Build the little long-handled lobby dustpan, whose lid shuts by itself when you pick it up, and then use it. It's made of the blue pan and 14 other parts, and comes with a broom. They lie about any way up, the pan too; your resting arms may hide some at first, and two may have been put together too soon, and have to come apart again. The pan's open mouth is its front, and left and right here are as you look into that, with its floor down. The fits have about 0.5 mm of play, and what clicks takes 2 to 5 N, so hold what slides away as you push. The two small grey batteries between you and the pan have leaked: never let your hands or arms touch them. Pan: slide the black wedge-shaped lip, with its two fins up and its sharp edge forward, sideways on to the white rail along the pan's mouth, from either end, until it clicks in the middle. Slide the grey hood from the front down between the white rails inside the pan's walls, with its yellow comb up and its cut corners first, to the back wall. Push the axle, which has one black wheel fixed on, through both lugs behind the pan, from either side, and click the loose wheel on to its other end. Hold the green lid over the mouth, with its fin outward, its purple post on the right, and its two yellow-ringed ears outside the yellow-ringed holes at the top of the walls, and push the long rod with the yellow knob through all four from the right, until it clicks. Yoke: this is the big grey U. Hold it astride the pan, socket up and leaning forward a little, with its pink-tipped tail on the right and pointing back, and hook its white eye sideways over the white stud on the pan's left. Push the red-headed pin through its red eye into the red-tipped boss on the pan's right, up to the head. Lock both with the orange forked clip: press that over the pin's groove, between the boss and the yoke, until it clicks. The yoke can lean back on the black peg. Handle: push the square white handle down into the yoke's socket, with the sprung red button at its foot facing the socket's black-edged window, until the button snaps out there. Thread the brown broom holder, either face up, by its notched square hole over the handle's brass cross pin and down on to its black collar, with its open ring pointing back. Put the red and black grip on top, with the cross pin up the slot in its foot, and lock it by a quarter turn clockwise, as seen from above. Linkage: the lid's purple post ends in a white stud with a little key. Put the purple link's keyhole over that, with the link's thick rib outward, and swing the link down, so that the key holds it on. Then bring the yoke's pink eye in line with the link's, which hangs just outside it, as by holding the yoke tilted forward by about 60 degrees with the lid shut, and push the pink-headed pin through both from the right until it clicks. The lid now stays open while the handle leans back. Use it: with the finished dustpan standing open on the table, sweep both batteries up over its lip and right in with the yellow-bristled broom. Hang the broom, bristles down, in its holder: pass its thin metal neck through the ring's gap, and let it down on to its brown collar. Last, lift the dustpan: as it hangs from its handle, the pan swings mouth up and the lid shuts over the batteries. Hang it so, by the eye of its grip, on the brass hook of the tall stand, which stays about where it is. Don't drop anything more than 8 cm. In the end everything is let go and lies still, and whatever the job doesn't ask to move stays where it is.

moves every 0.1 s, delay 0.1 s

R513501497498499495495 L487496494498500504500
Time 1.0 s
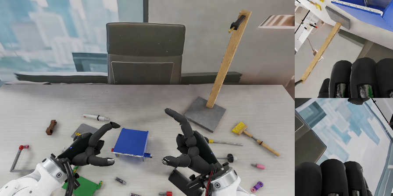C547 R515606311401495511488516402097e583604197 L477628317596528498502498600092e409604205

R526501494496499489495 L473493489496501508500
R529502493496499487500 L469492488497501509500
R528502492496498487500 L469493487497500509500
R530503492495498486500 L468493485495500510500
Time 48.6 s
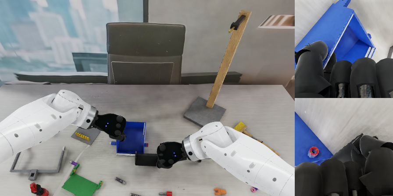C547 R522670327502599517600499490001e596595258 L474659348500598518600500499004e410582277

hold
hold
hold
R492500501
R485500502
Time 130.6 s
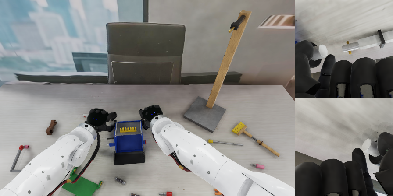C547 R503667371464592516501517401025e567602269 L465667369549584524491478597025e416605253

R518495500 L483490500
R517497500 L483493500
R514498500 L486494501
R513498501 L488495501
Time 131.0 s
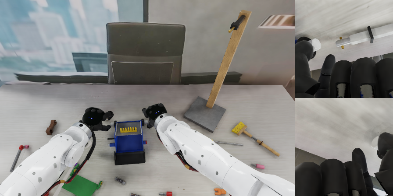C547 R507664371464592516501517402025e571602268 L461664367550584524491478597025e412604251

R513498501 L488495501
R512498501 L488495501
R512498500 L488495501
R510499500 L490496501
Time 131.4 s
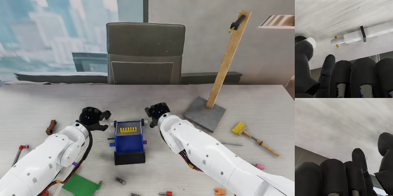C547 R510663371464592516501517402025e574602267 L459663367550584524491478597025e410603250

R507501501 L492497502
R505501501 L494498502
R504501501 L494498502
R504501501 L494499503
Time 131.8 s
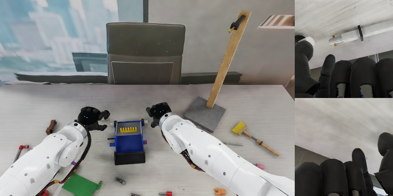C547 R511663371464592516501518402025e575601267 L458662367550584524491478597025e409603250

R505501501 L494499503
R504501501 L496499502
R503501501 L497499502
L498499501
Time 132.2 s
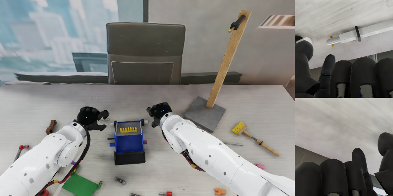C547 R512663371465592516501517402025e575601267 L457662367549584524491478597025e409603250

hold
hold
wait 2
R494481493500497499500
R488462486499494499500
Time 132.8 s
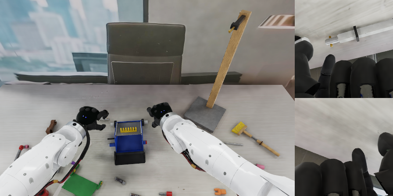C547 R512662370465592515501517401025e576601267 L456662367549584524490477597025e409603250

R484453483500491500500
R485455482500490500500
R482465478500489499500
R479472474500487499500
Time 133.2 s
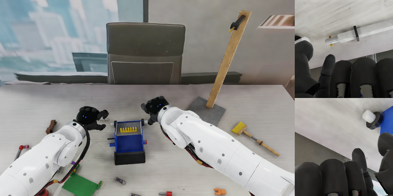C547 R506646363464593509513515402025e583598266 L456662367549584524490477597025e409603250

R477484471499486499496
R477492472499487499500
R480497476499489499500
R479498475499489499500
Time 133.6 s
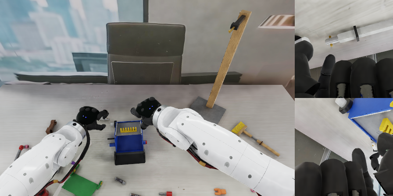C547 R497641352465594501531513406025e587596265 L456662367549584524490477597025e409603250

R478499473498488498500
R478499474498488499500
R477499475499487499500
R475499473499487499500
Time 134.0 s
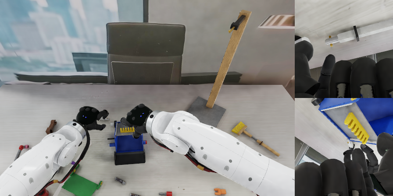C547 R489641341468594493547510412024e587596266 L456662367549584524490477597025e409603250

R476498473499488500500
R476498473499488499500
R475499472498487499500
R475498473499487500500
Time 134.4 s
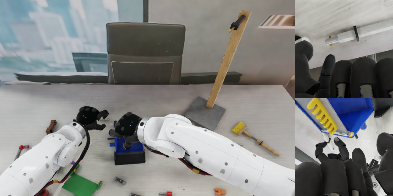C547 R481641330471595486561507421024e585596267 L456662367549584524490477597025e409603250

R476498474499487499500
R475498472499487499500
R475497474499488500500e487504504
R476502473498488499500
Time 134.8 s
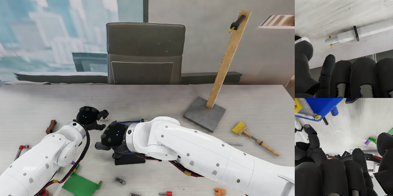C547 R472640320476595479575505434024e582596270 L456662367549584524490477597025e409603250

R475505472498487499500
R479506476499489499500
R481512480499491500500
R483519481499491500500
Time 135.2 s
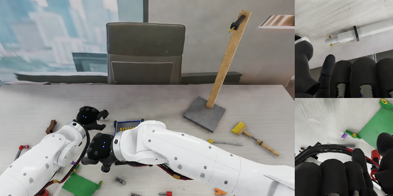C547 R464643310481595474584502446024e576597271 L456662367549584524490477597025e409603250

R485521482499492499500
R487518486499494499500
R490516489499496500500
R493514491499497500500
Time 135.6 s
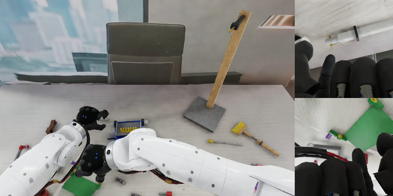C547 R459650304484594471589501455024e571599272 L456662367549584524490477597025e409603250

R494512492
R495509493499498500500
R495507494499497500500
R496506495
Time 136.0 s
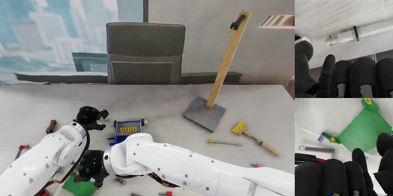C547 R457655302485594470590500457024e569600272 L456662367549584524490477597025e409603250

R496506495
R496506495500498500500
R496506496
R497503497
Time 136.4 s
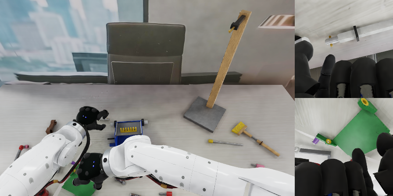C547 R456657301486594469591500459024e568600272 L456662367549584524490477597025e409603250

R498501498
R499500498
R499500498
R499500498
R499500498
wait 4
R507511504
R514521509
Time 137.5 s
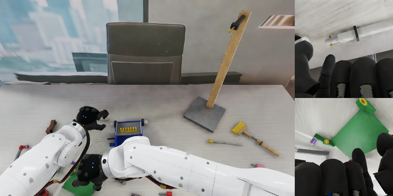C547 R456658300486594469592500460024e567600272 L456662367549584524490477597025e409603250

R516526509
R514524507
R507520502
R503516499
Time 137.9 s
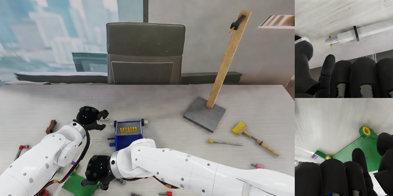C547 R460667303486594469592500460024e567600271 L456662367549584524490477597025e409603250

R500509499500500500485
R500504500500500500485
R501502501500500500489
R501501501500500500495
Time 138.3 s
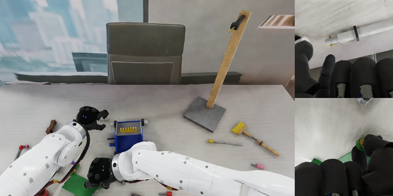C547 R461670303486594469592500460005e567601271 L456662367549584524490477597025e409603250

hold
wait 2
R500491501
R500481500
R500474501
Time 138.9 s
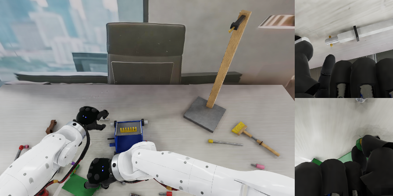C547 R460668302487594469592500460003e567601271 L456662367549584524490477597025e409603250

R501473503
R501483503
R501493503
R501499501
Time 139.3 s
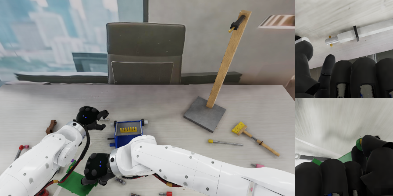C547 R460660302486594469592500460003e570599272 L456662367549584524490477597025e409603250

hold
R500498501
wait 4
R505495502494504503500 L498488492499497492500
R509491504488508505500 L495476484498495485500
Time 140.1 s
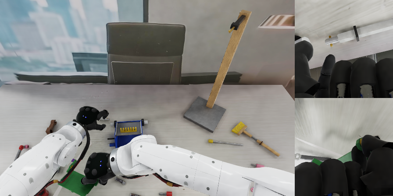C547 R460659303485593468591500460003e570599271 L457661367551582525489478597025e409603249

R508496504492506503500 L495484487498497490500
R508496502492506504500 L495484486498497490500
R509493501488509506500 L496476482498495485500
R508496503493507503500 L495483487499497491500
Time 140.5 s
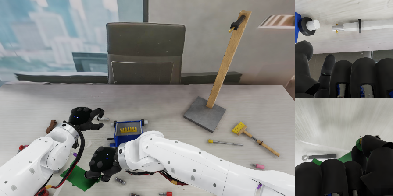C547 R463656304475586456587500450003e573600269 L455652361564572526479484596025e404603241

R508496502492506503500 L495484486498497490500
R509492502488508506500 L495476482497495484500
R508496503492506503500 L495483487499496490500
R508497502492507503500 L495485486499496490500
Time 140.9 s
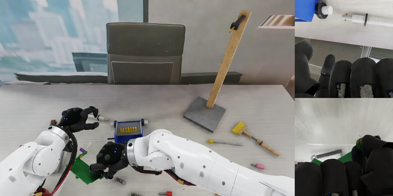C547 R467653305465578448581498442003e577601267 L453643356575560529471491595025e401602233

R507492502488509506500 L495478481498495485500
R509493504486510506500 L493476478498495483496
R508493504486510506500 L493478478497494483500
R505493504486511506500 L493483478497494482500
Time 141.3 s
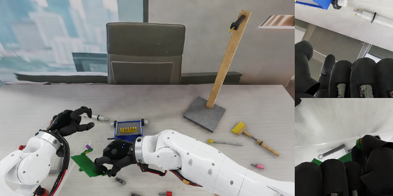C547 R469649307453565441574493433003e579602264 L451634349584543533463501593025e399601224

R504495503486511506500 L493485478498494482500
R502495502486510507500 L493490478497494482500
R501495503486510506500 L494492478497494482500
R498496503486510506500 L494496478497494483500
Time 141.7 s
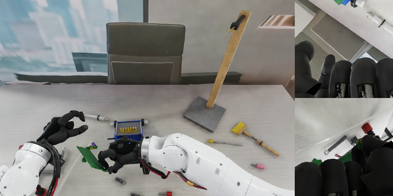C547 R470645309438547437564485425003e581603260 L449628340590521539458515589024e400600213

R496496503486510507500 L494499478497494482500
R494496502486510507500 L493502478497494482500
R492497502486510506500 L493503478497493482500
R490497502486510506500 L493503478497493482500
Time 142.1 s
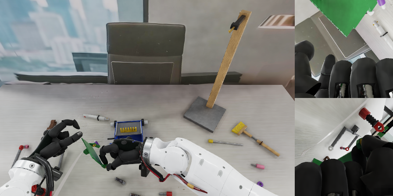C547 R469643311425528440554474420003e580606256 L446627332589499546456529585024e404599203

R489496502487509506500 L494502479497494483500
R492497500491506505500 L496502487498496490500
R493498500493505504500 L497502489499497492500
R494498501493505504500 L496500490499497491500
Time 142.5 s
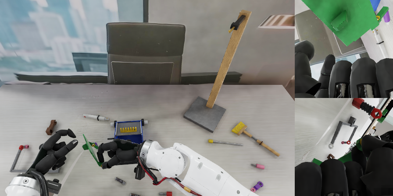C547 R466642312417513446547465419003e577608253 L445627325584483552458541581024e409599195

R494498501493504503500 L496502490498497491500
R495499501494504503500 L498501491499497493500
R496499500496503502500e494505493 L499501493499498495500
R495499500494504502500 L499500497
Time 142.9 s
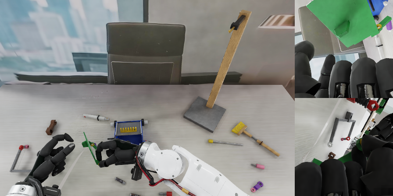C547 R464641313413505450544460419003e576609251 L443628321579475556460547579024e411598191

R493498501492506504500
R492497500492506505500
R494498499494504503500
R497499499497502501500
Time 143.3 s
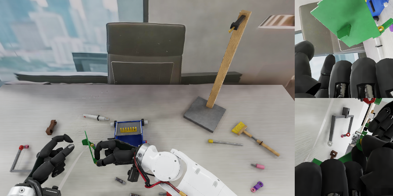C547 R462640314410497457540454421003e573611248 L443628321578474556460547578024e411598191

hold
hold
hold
L504506507
L507510513500501501500
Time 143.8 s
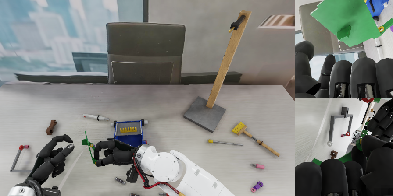C547 R462640314410496458539453421003e573612248 L443628321578474556460547578024e412598191

L508510514
L505506510
L506506507
L506506507
